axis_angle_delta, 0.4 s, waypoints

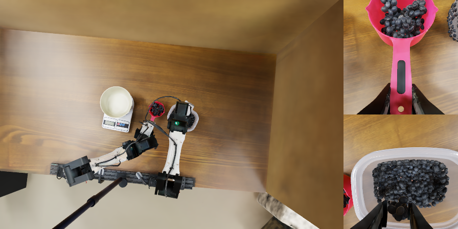R 351 -284 103, 23 -5 -97, -40 -92 -5, 20. L 286 -124 39, 64 -17 -75, -28 -96 -2, 20. Camera 271 -250 1342, 7 1 -100, 10 -99 0

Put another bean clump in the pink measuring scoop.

right position: -1.2 2.2 0.9; rotation: 0.19 -0.40 0.90 4.1; gripper: 1.8
left position: 0.0 0.0 0.0; rotation: -0.77 -0.45 0.45 0.1; gripper: 0.0
